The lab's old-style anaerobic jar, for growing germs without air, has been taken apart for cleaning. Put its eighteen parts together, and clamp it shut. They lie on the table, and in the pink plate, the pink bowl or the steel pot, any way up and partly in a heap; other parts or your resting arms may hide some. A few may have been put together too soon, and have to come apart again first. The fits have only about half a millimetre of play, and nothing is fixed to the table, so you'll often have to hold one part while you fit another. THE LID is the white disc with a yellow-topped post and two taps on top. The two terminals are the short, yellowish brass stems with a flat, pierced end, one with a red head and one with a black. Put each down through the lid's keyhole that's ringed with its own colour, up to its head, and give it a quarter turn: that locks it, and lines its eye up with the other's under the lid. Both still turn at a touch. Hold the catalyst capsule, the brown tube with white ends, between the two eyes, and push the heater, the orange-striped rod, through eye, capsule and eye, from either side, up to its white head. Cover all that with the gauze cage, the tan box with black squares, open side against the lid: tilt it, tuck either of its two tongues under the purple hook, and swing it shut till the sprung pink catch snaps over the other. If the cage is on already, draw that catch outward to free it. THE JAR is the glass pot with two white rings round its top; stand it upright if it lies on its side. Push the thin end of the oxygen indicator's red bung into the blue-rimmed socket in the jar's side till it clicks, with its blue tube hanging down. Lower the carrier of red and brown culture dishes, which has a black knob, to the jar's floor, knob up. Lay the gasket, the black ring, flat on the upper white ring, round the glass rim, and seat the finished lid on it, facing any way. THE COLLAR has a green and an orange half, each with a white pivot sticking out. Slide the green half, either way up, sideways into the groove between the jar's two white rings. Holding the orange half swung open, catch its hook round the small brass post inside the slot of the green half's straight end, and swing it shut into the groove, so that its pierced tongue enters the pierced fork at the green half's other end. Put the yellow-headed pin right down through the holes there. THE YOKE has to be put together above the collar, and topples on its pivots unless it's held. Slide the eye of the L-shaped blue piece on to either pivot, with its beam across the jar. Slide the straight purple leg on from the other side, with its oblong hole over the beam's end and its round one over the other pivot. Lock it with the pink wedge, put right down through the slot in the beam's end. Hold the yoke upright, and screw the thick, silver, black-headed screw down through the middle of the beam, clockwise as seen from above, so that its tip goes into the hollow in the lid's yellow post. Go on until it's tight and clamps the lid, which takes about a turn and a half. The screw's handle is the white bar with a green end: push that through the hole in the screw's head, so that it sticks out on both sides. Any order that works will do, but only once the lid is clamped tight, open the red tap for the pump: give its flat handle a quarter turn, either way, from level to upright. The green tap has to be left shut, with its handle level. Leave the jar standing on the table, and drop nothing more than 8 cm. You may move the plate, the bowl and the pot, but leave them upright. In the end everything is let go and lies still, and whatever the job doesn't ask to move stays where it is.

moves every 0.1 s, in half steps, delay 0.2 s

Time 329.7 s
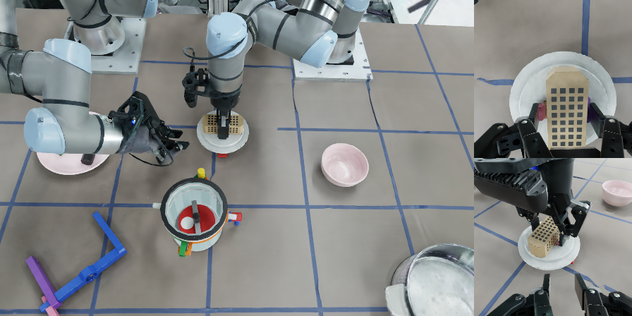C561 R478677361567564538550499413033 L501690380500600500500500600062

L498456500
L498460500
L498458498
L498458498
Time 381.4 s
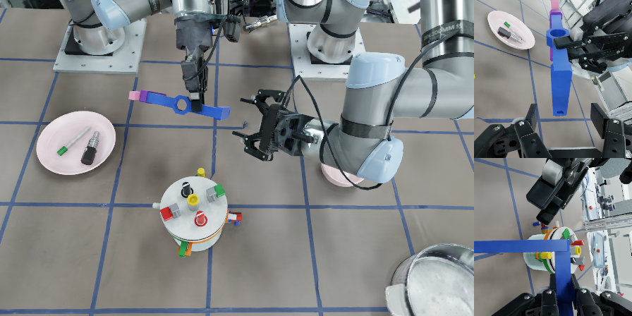C561 R488645359507563422484424437019 L508650360430544556519436574060

L482508514
L484508512
L484506512
L486506510
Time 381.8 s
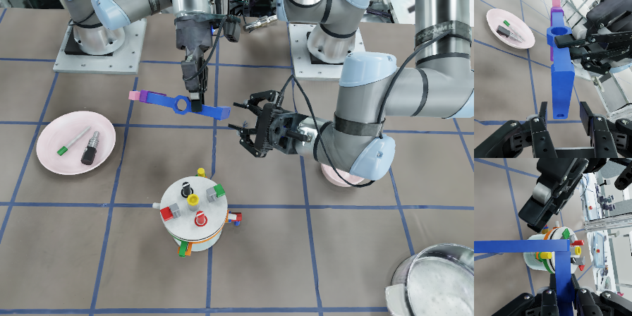C561 R488645359507563422484424437019 L506652362430544556519435574042

L486506510
L490504506
L492502506
L492502506
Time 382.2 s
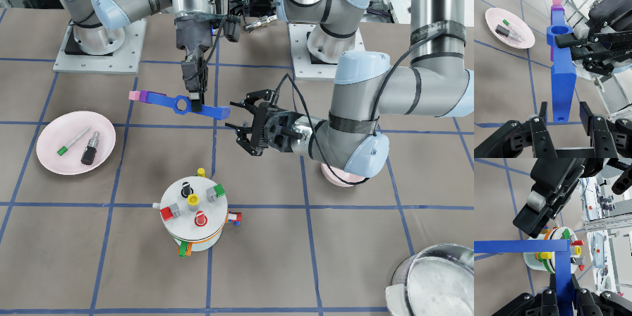C561 R488645359507563422484424437019 L504653363430544556518435574042

L492502506
L492502506
L492502506
L492502506
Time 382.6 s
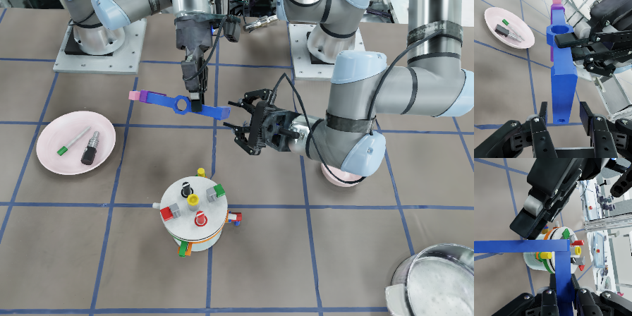C561 R488645359507563422484424437019 L503653364430544556518435574042

L492502504
L494502504
L494502504
L494500504
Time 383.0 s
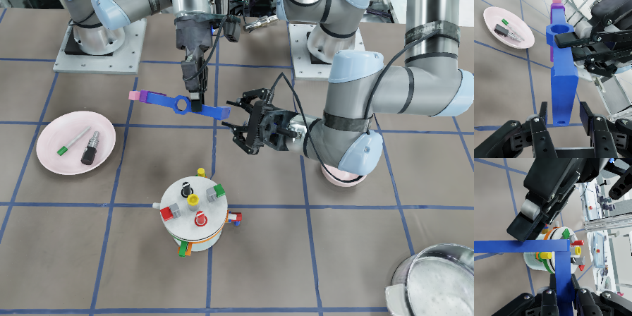C561 R488645359507563422484424437019 L502654365430544556518435574042

L494500504
L494500504
L494500504
L494502504
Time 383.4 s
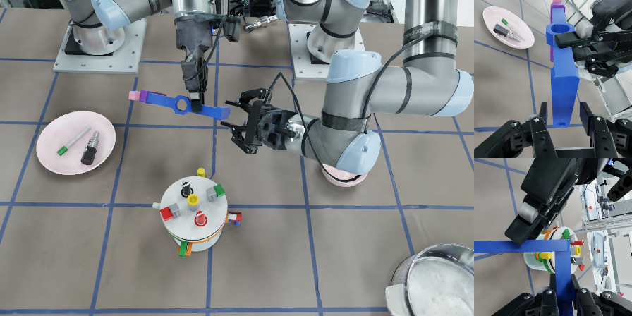C561 R488645359507563422484424437019 L502654365430544556518435574042

L496500504
L496500502
hold
L498498500500500500460
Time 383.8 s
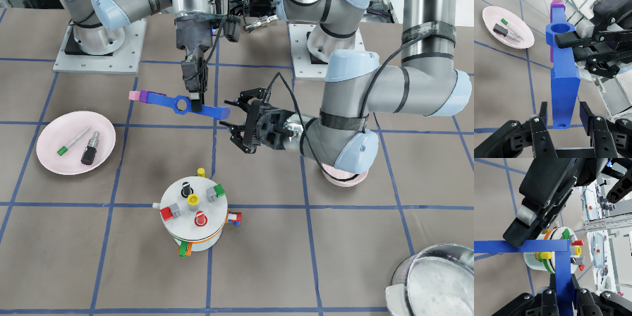C561 R488645359507563422484424437019 L501654366430544556518435574042

L498498500500500500460
L500498500500500500460
hold
L500498500500500500473
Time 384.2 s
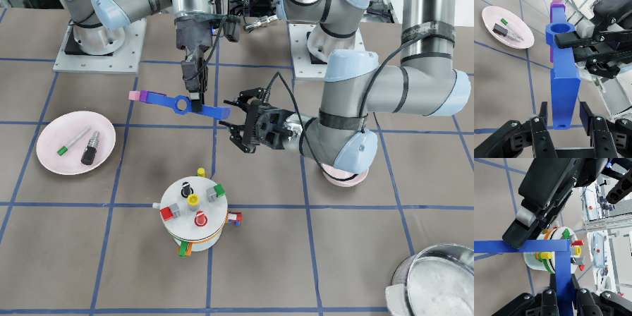C561 R488645359507563422484424437019 L501654366430544556518435574035

L500498500500500500474
L500498500500500500474
L500498500500500500474
hold
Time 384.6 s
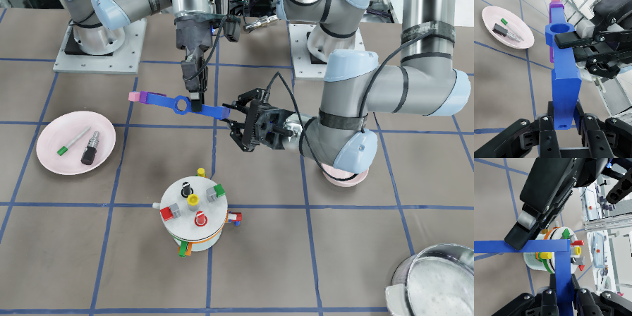C561 R488645359507563422484424437019 L501654366430544556518435574026

hold
R500502500500500500520
R500502500500500500520
R500502500500500500520
R500502500500500500520
R500502500500500500519
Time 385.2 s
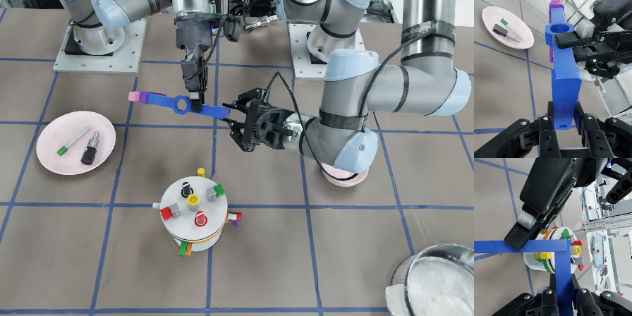C561 R488645359507562422484424437019 L501654366430544556518435574026

R500502500500500500505
hold
hold
R498492510
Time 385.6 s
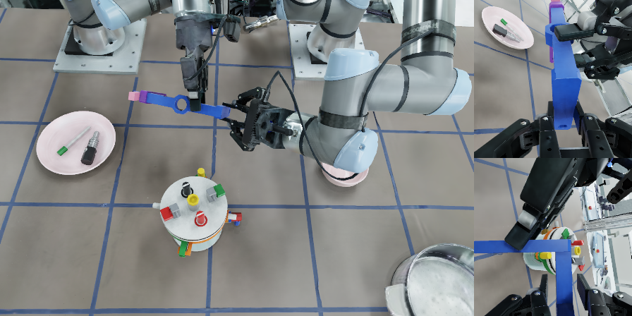C561 R488645359507563422484424437039 L501654366430544556518435574026

R498484518
R498480524
R496476530
R497472532
R496474530
R498480524
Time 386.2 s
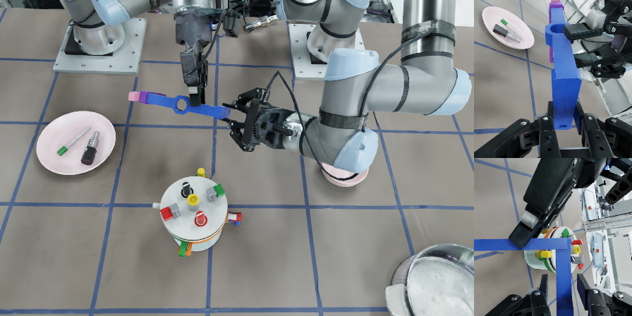C561 R488643361507563422484424437039 L501654366430545556518435574026

R498486516
R500492510
R500496506
hold
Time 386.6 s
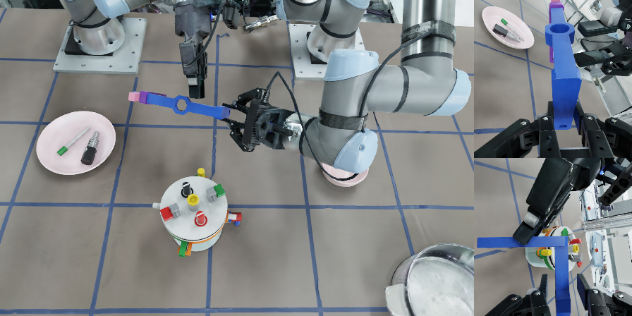C561 R487641364507563422484424437039 L501654366430544556518435574026

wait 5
R500496496
R502486490504500502500
R502472480508498506500
R502450470512498508500
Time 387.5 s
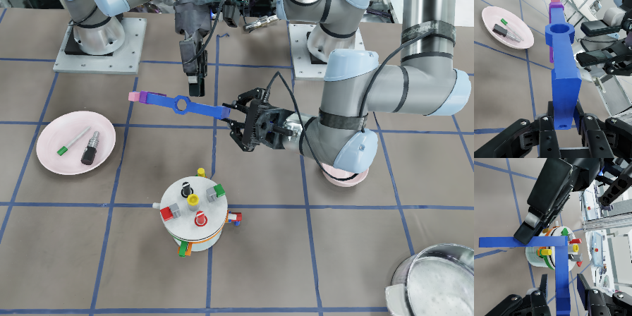C561 R487641365507563422484424437039 L501654366430544556518435574026

R499430462516496510500
R493412462520496510500
R487398464522496510500
R480388472524496510500
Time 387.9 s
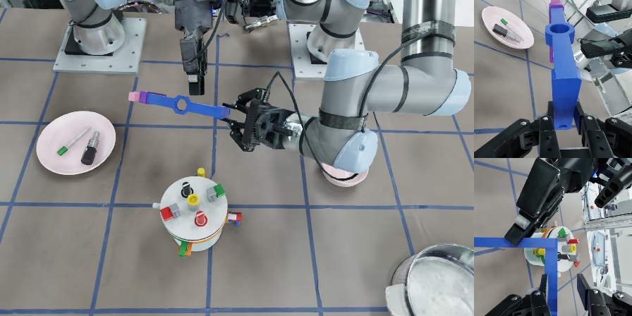C561 R488636362506566425487426433039 L501654366430544556518435574026

R474384482524496510500
R470390492524496508500
R470402500520498508500
R474424504516498506500
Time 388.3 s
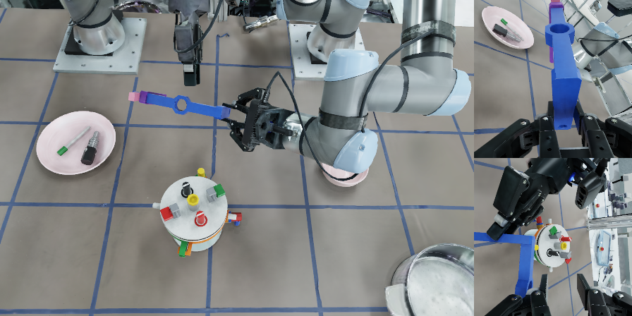C561 R486624358504574432491433426039 L501654366430544556518435574026

R482448504510498504500
R490468502
R494482500
R498490498
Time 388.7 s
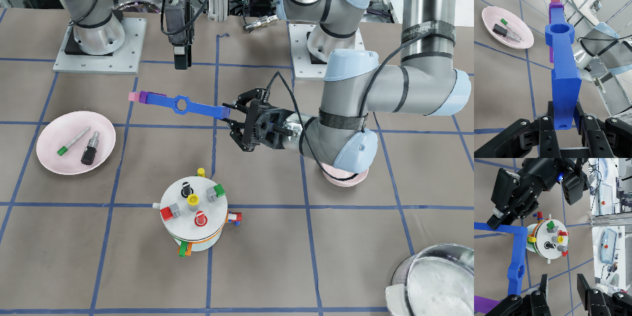C561 R483614359503578438494438422039 L501654366430544556518435574026

R498494498
R500496498
R500496498
hold
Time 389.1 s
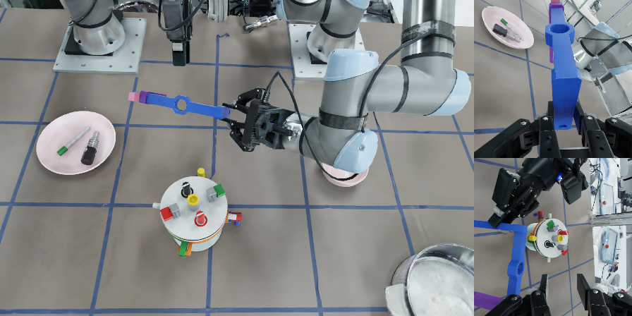C561 R482613359503579439494439421039 L501654366430544556518435574026

hold
hold
R494512498506500500500
R486522496514498502500
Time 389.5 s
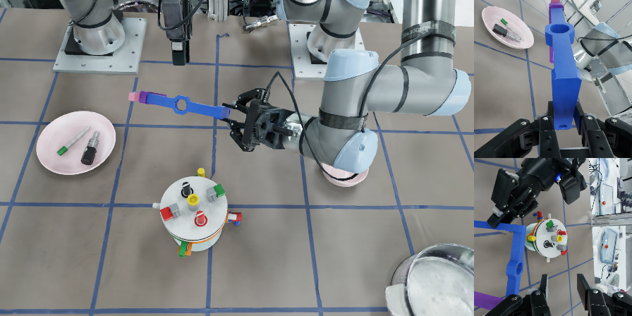C561 R482612359503579439494439421039 L501654366430544556518435574026

R480532494520498504500
R476538492526496506500
R480534492522498506500
R478534494524498504500
R476534496526498504500
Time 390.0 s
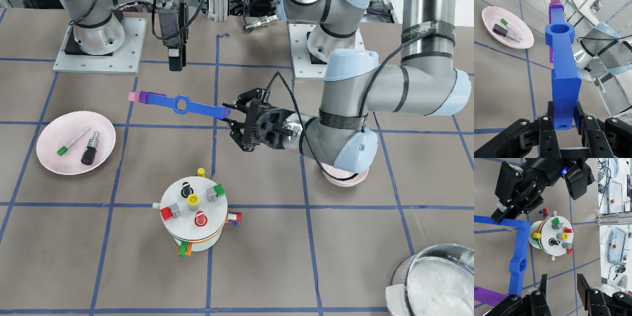C561 R480615358502583444495444417039 L501654366430544556518435574026

R472536496528498504500
R470536496530498502500
R468538499532498501500
R466536503534498499500
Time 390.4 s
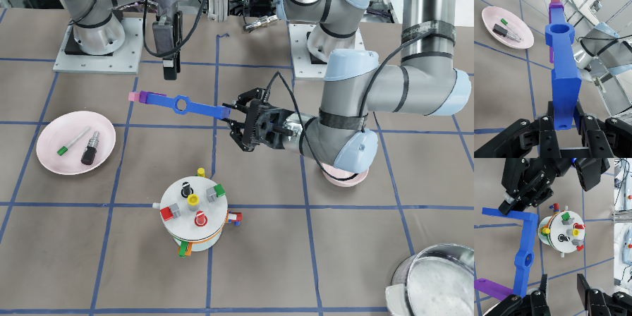C561 R477619357501588453497453412039 L501654366430544556518435574026

R464536505534498499500
R468532505530498498500
R466530507532498495500
R464528511534500493500
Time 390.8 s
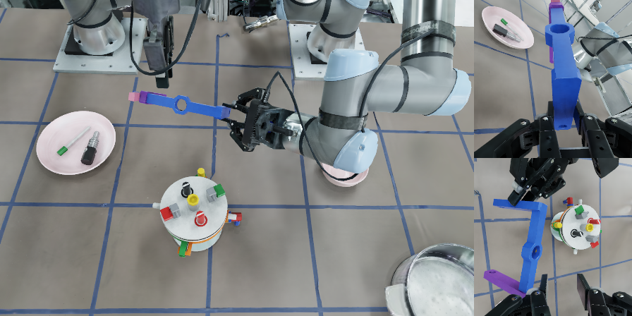C561 R473623357502594466498466406039 L501654366430544556518435574026

R462528513536500493500
R470522510530500494500
R470518512532500491500
R468516517534502489500
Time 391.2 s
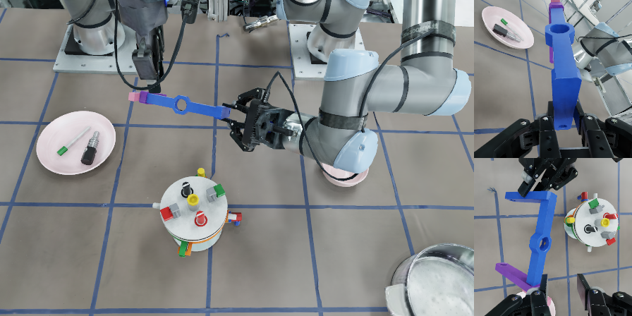C561 R469627358504598479498479402039 L501654366430544556518435574026

R468514517534502489500
R466510521538504485500
R464506523542506481500
R468504521536506483500
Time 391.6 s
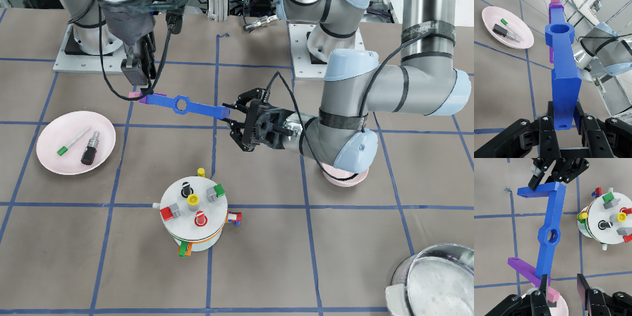C561 R465628360508599492497492400039 L501654366430544556518435574026

R468498523538506479500
R468492523540508475500
R474490520534508479500
R476484520534510475500
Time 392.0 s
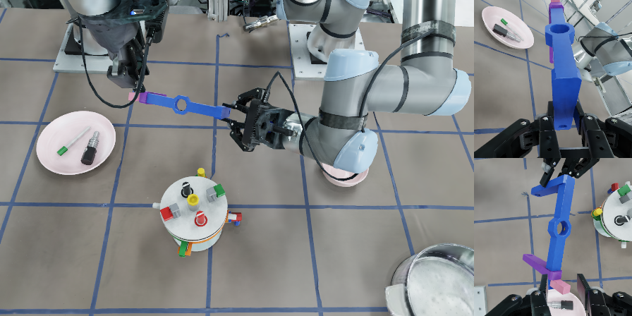C561 R461629362515599508495508401039 L501654366430544556518435574026

R476478518534512473500
R480478516530510476500
R480472514530512474500
R482468512530514474500
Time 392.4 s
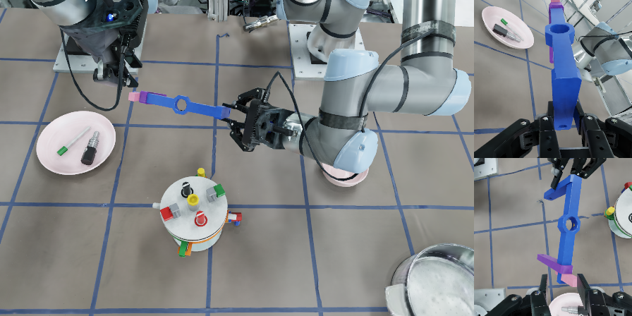C561 R458627365525595521492523403039 L501654366430544556518435574026

R484468510526514474500
R484464506526514474500
R484462504524516472500
R484460502524516472500
